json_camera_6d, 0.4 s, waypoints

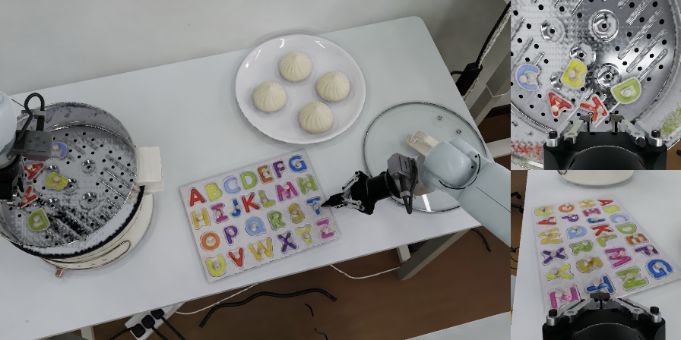R 152 78 1127, -72 30 63, -2 -91 41, 0. L -448 51 967, -23 42 88, 8 91 -42, 24. Camera 1071, 0 -42 -91
{"right": {"position": [0.152, 0.078, 1.127], "rotation": [-0.697, -0.280, -0.660, -0.023, -0.911, 0.412], "gripper": 0.000}, "left": {"position": [-0.448, 0.051, 0.967], "rotation": [0.970, 0.023, 0.241, 0.082, 0.905, -0.417], "gripper": 0.024}}

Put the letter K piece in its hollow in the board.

{"right": {"position": [0.154, 0.081, 1.129], "rotation": [-0.702, -0.281, -0.654, -0.023, -0.909, 0.415], "gripper": 0.000}, "left": {"position": [-0.444, 0.056, 0.978], "rotation": [0.971, 0.025, 0.238, 0.079, 0.904, -0.419], "gripper": 0.025}}
